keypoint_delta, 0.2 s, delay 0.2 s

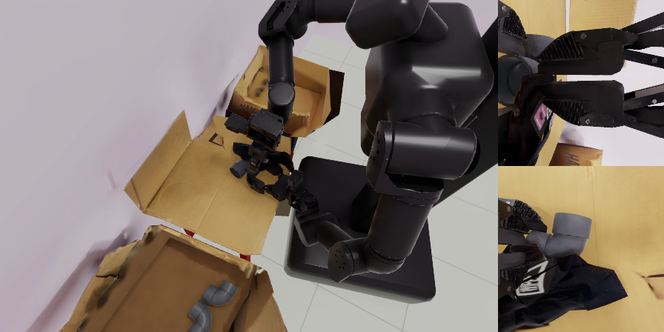R 29 867 526, -9 99 8, 49 -3 87, 9. L 19 915 539, -76 10 64, 64 0 76, 58. Camera 1031, 0 86 52, 100 0 0

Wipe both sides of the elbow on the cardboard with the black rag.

R476503523503500512495500496 L500500500473500468527500532
